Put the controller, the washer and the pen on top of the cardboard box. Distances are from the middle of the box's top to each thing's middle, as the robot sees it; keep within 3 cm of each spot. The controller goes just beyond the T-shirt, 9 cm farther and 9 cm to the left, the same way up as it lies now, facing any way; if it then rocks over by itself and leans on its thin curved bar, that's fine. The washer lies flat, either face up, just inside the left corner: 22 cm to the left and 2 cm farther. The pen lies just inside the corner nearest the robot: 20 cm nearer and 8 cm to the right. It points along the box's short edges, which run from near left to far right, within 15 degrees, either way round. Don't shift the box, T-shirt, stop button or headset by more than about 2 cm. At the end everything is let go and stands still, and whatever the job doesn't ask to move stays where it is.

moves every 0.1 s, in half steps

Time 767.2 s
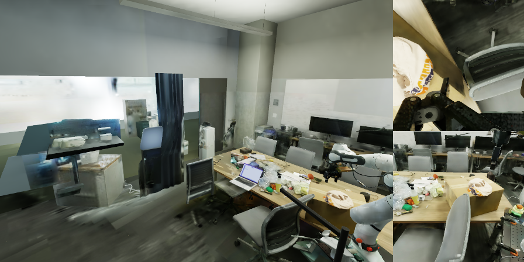C515 R786708600497600500401497484088e793632480

R480512487500488500500
R459524472499474497500
R439536459499462497500
R424540451501454496500
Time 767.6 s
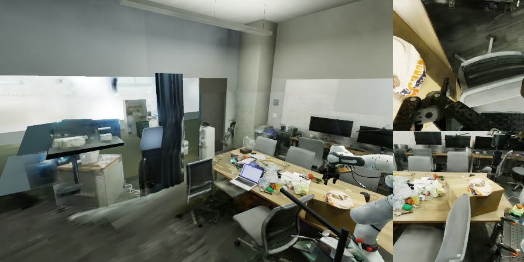C515 R780711597498600497404498473088e794633480

R439532459504460498500
R439532459506460499500
R439534459506458499500
R447530464506462499500
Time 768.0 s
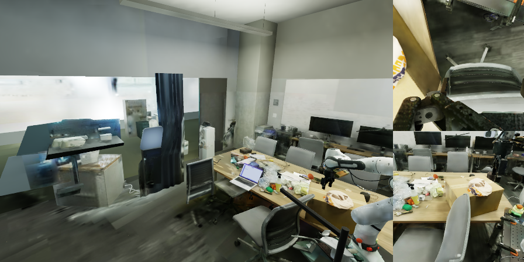C515 R771717591501600496411499454088e796634477

R439532461506460499500
R436536459504458501500
R444530465504464501500
R439534461504462501495
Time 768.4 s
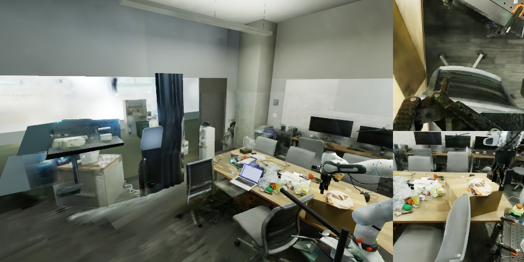C515 R763722585504600496421501439088e799635475

R433534460504458501495
R441530465503462502500
R436532462503460502500
R433534460502458501500
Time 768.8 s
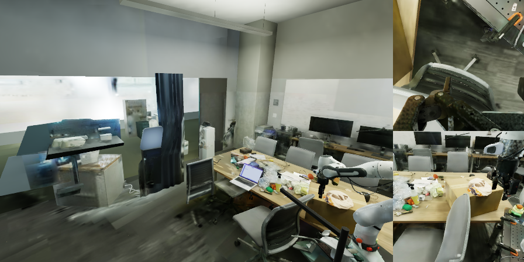C515 R755727579506600497434502425083e801636475

R441530465503464502500
R436534462502462501500
R430536460502458501500
R439532466502462501500
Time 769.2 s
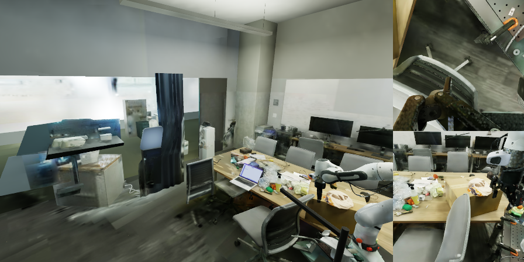C515 R746732573508600498449502414083e803636476

R434536463502460501500
R429540462499458502500
R437534468499464502500
R434538465499462502500
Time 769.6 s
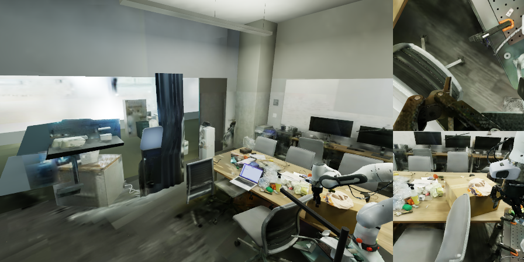C515 R738737568510600500466503406083e804635478

R429540462499458502500
R437536468499464502500
R431538463498462499495
R427540461498458499495
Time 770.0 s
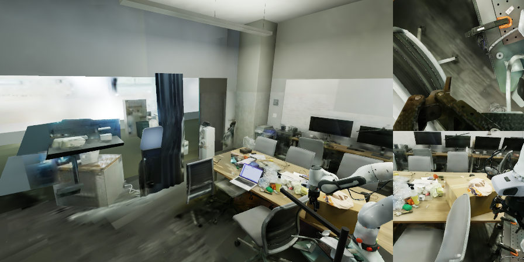C515 R730742562511599501484503401080e803633483

R436536466497464501500
R431538463497460501500
R429540459497458501500
R436534466497464501500
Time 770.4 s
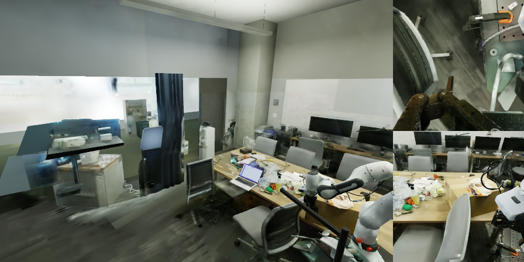C515 R721747556512599503504503400078e800631488

R434538458496460499500
R432542454496456499500
R442532464497464501500
R442536456496460499500
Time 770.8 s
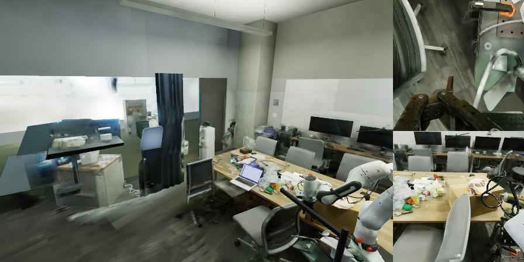C515 R715753550513599505523502403078e796629492

R444540450497456498500
R454530462498464499500
R456538454498472499495
R458542448500478500495
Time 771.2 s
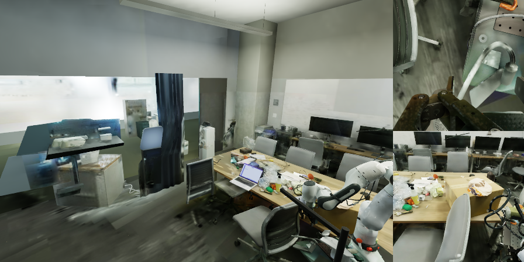C515 R710759543514599506538500407075e792628496

R464538454499484502500
R470546444499490502500
R478550437
R481550434
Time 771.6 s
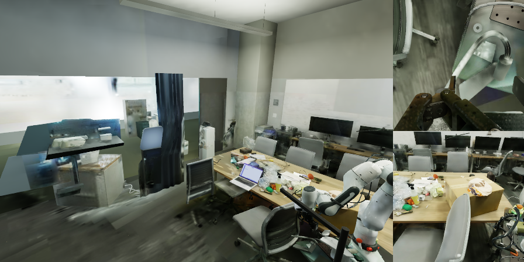C515 R707764536514599506544499410073e788628498

R488550432
R493546435
R496542442
R499534448
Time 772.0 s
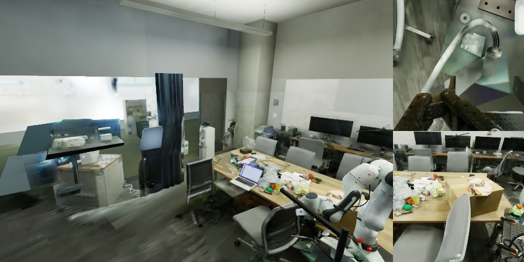C515 R706771526514599506544499410073e783628500

R498526460
R498520467
R497516472
R496516473
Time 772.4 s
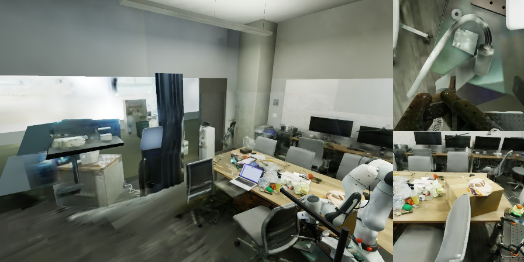C515 R707774522514599506544499410073e782628501

R496514473
R496514473
R496514473
R497514476
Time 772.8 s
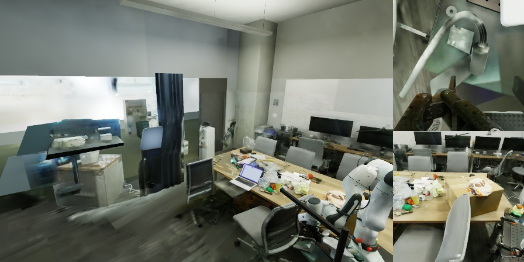C515 R707776520514599506544499410073e781628501

R496510481
R496506485
R495504489
R495502489
R495502489
R495502489
R494502491
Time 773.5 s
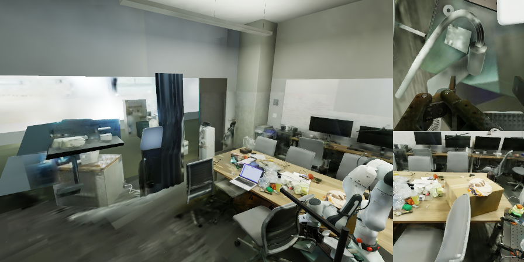C515 R708777519514599506544499410073e780628501

R494502491
R496502492
R496502492
R496502492
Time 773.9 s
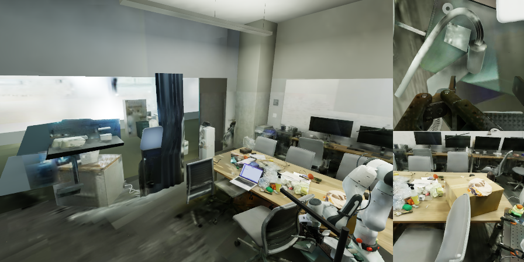C515 R707777518513599506544499410073e780628501

R497502493
R498500496
hold
hold
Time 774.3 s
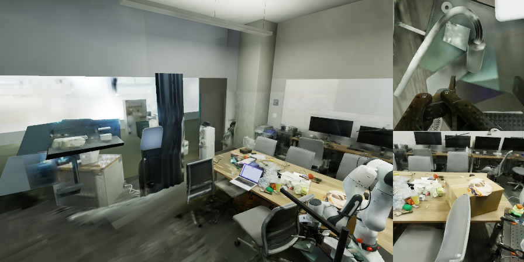C515 R707777518513599506543500410073e780628501

hold
R506518506494504501490
R513536516487508501490
R520556523480510501485
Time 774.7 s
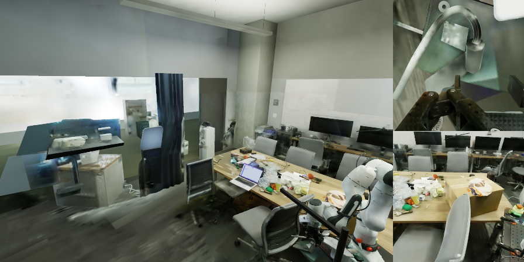C515 R708779518512599503541498409062e779628502

R522566529478510500493
R515554527481506499494
R510552521488502499500
R504546515493498500500
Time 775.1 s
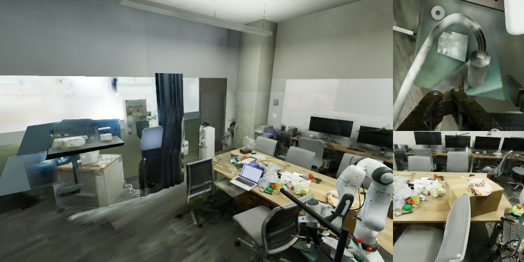C515 R711786520512599496536492407056e772629508

R502542511
R504538512
R504534515
R504530515
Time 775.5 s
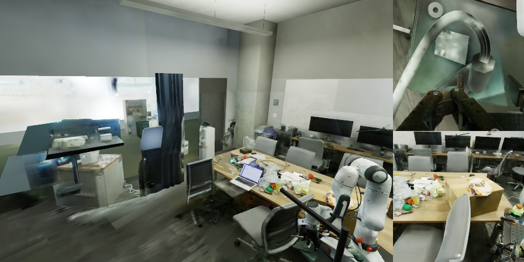C515 R711791520511599494537490408056e766630513

R503526514
R501524513
R501516513501500498493
R500512514501500498493
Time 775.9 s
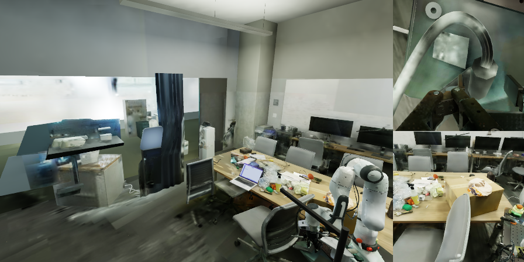C515 R712795520512599494537490408051e763631516

R497502515501500498488
R494496516500498500493
R494494516500498500460
R494494516500498500460
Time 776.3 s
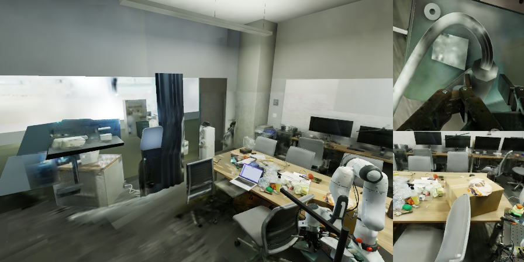C515 R712795519512599494536490407035e763632517

R494494516500498500461
R494494516500498500471
R494494516500498500472
R496496514500498500472
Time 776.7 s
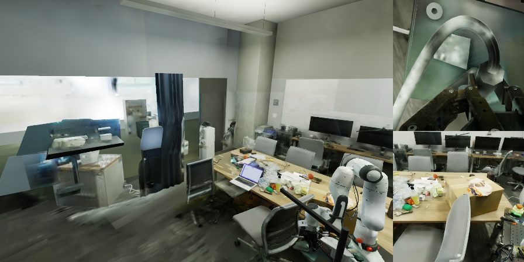C515 R711795520512599494536490407029e763632517

R498496511
R500496507
R501498503
R501498503
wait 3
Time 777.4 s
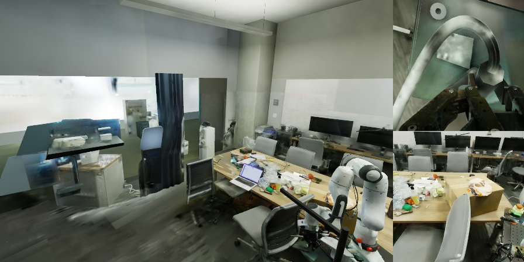C515 R711795521511599494536490407029e763632517

hold
hold
hold
hold
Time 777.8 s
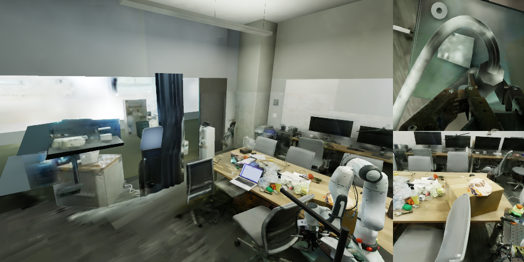C515 R711794521512599493537490408029e763632517

hold
hold
hold
R489476502
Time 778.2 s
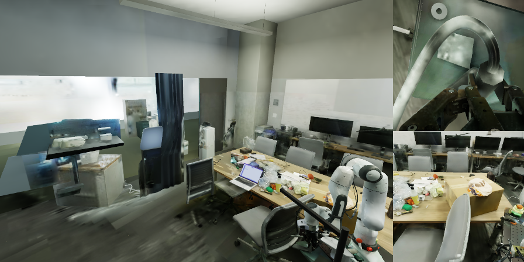C515 R711794521512599493537489408029e763631516

R478454504
R474420514502506501490
R478394519502512501490
R485366529502520501490
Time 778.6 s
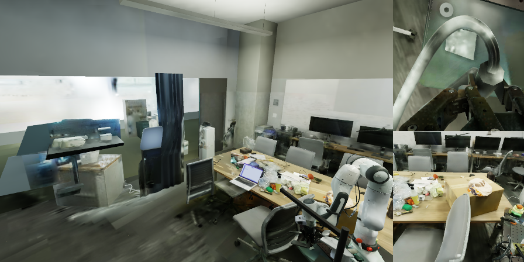C515 R708785524514599493534488407029e771629511

R495348535502524504490
R504340544502528504490
R510338550501530506490
R523356559501534506490
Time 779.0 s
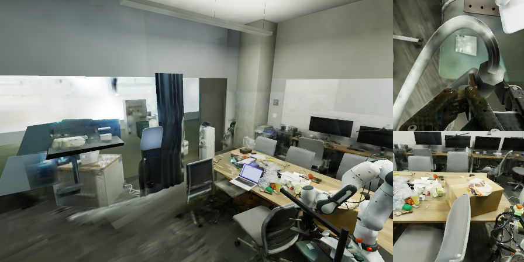C515 R708763532513599493522490403029e788628498

R530372566499536504490
R537404566499542504490
R540430566498546503490
R534454554498542503490
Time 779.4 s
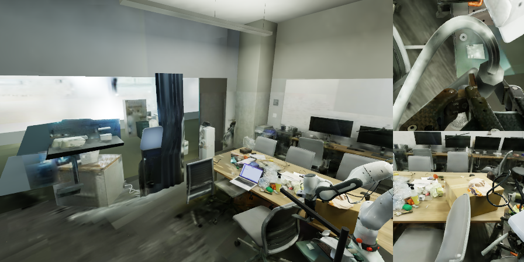C515 R714747543510599491504490401029e799630489

R536470553499542502490
R539476557499542502490
R539480560500540500490
R546482567500540500490
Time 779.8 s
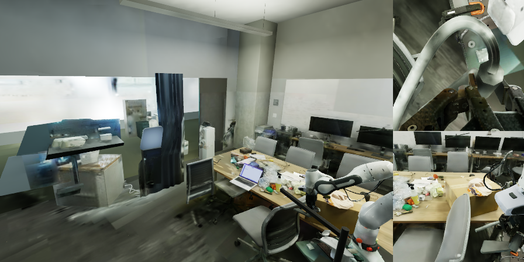C515 R721744552507599488486489402029e800631487

R549482571500542500490
R549484571500542500490
R547484573500542500490
R548484576501542498490
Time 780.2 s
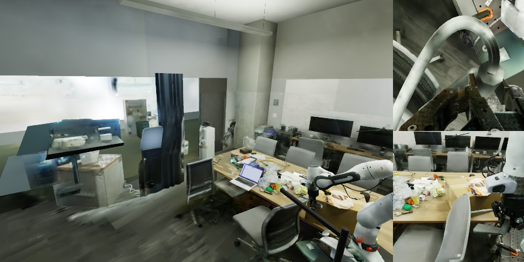C515 R730742563504599487468489406029e799631486

R545484573499542497490
R546484575499542497490
R545484576498542499490
R544488578498542499490
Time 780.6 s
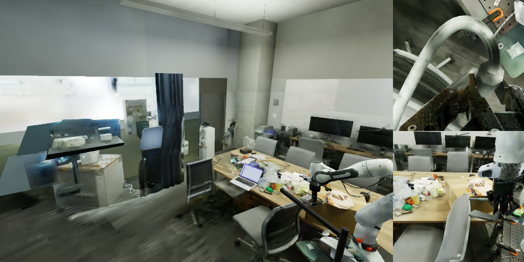C515 R738738573502599487450490414029e797631486

R543490580497542498490
R545490581497542498490
R543492580497542498490
R543492582497542498490
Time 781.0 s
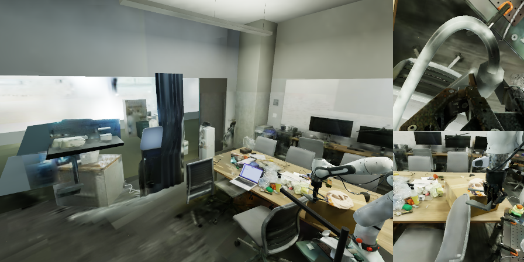C515 R747736584499599487435490425029e795630489

R544492585497542498490
R542492584497540498490
R544494585497542498490
R546498586495542497490
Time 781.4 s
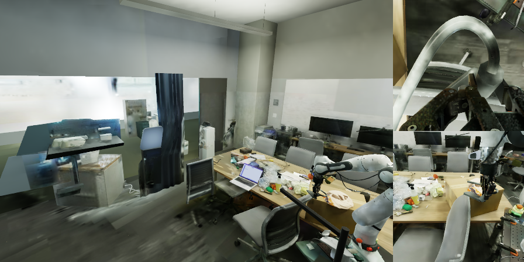C515 R754734594496599488423489437029e793629493

R542500584495540497490
R543502587494542498490
R543504589494542498490
R543506587497542498490
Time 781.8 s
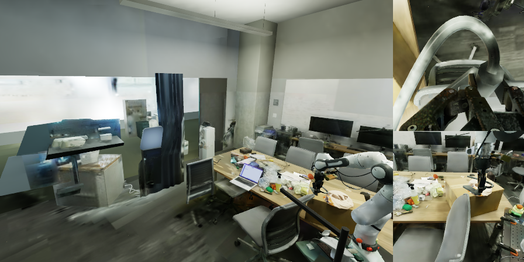C515 R764733606493599488412489455029e791628502

R543508589497542498490
R543512589497542498490
R541512590497540498490
R541516593496542499490
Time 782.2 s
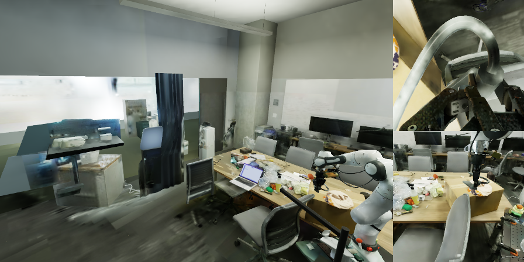C515 R773732616492599489405489472029e790628510

R540520594497542501490
R537522592497542501490
R536524597497542501490
R535526598499544502490
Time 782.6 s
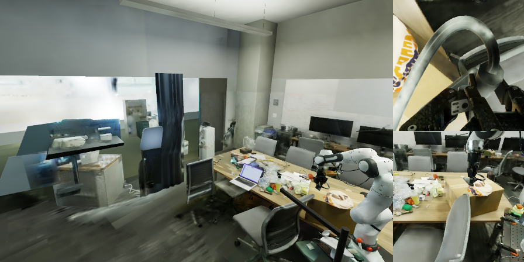C515 R782733627491599490401490490029e789628519

R532528599498542503490
R534532600499544504490
R535534603501544503490
R533536602501544503490
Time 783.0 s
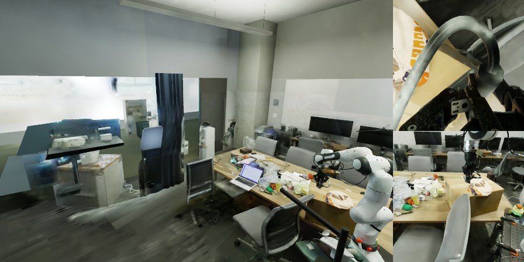C515 R790735637489599491401490509029e789631530

R533538604501544503490
R534540607501544503490
R535540606502542501490
R538542608502544501490
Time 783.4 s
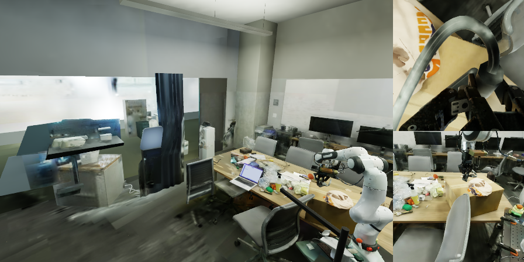C515 R798738648488599493404490527029e790634540

R538544608502544501490
R535544606503544502490
R535554603503542502490
R531564601502542501490
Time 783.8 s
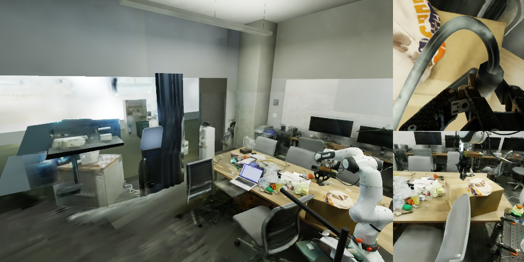C515 R806742659486599495411490545029e791639550

R523562588502536501490
R519574583502526501490
R515582578503516502490
R507572565503512502490
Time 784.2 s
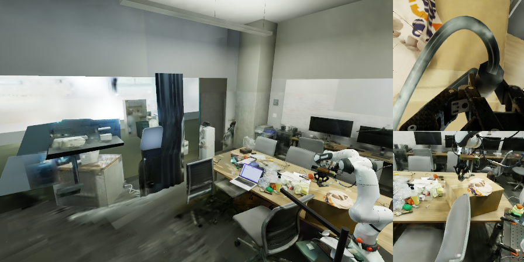C515 R810748666486599496416490553029e792645557

R504574558503508502490
R500572550503506502490
R498568547503506502490
R495564543505504503490
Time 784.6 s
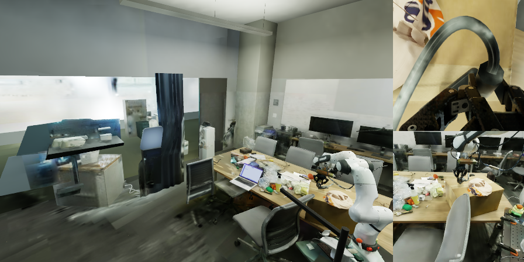C515 R813757670486599495417491555029e793650564

R492558540506504502490
R492550538506502502490
R489544534505502503490
R488540533505502503490
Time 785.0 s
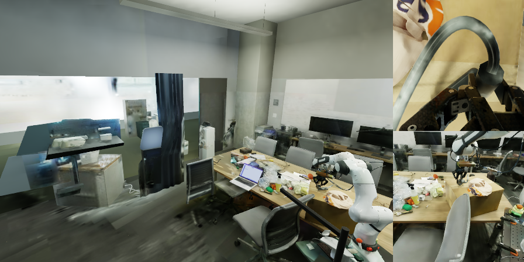C515 R814762672487599495417492556029e793653566

R488540533505502503490
R489540531505502503490
R487540530507502504490
R485534529507502504490
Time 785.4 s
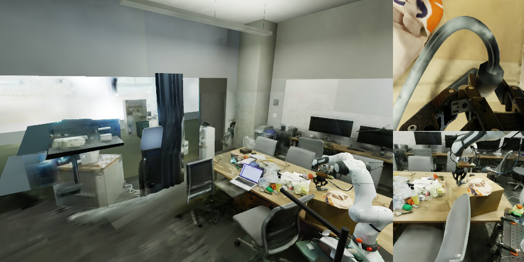C515 R815765673487599495418492556029e793655568

R485530526507502504490
R483524525505502503490
R482522524505502503490
R482522524505502503490
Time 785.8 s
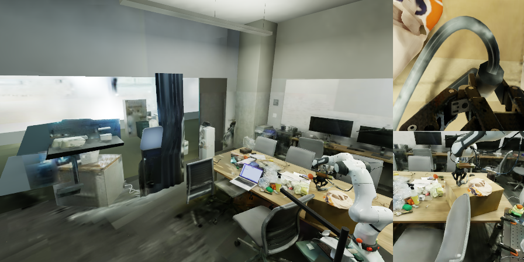C515 R815765673487599496418492556029e793655568

R481522521505502503490
R481522521505502503490
R481522521505502503490
R481522521505502503490
R483522522505502503490
R485522519
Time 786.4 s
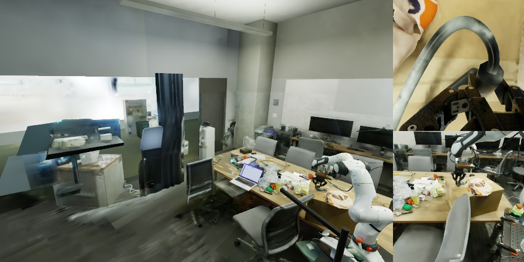C515 R814766675486599497418490556029e793656569

R491516513
R496510509
R497506508
R497504508
R496506507
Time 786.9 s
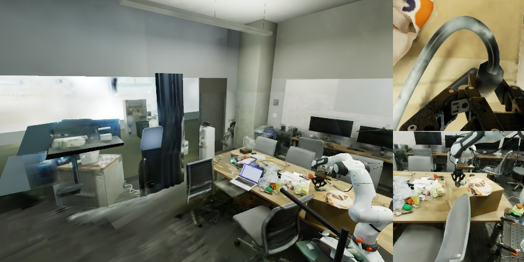C515 R813767675486599497418490556029e793657569

R496506507
R497506505
R497506505
R497504505
R497504505
R497504505
R497504505
R497504505
R498504503
R498504503
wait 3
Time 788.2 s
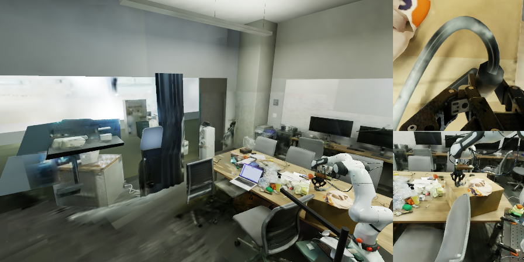C515 R813768676485599498418489556029e793657570

R500502500500500500528
R500502500500500500528
R500502500500500500528
R500502500500500500520
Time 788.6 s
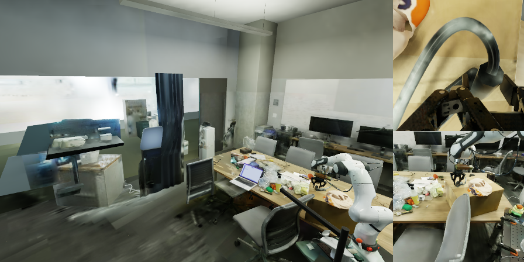C515 R813768676485599498418489556049e793657570

R501502498500500500511
R501502498
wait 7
R498474499
R498446499
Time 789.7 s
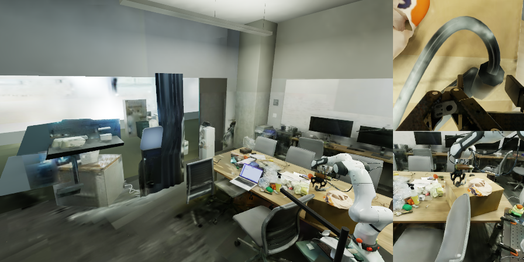C515 R813768676485599498418489556056e793657570

R490408483500496500500
R479378464497492501500
R463388434496484499500
R451408412495474497500
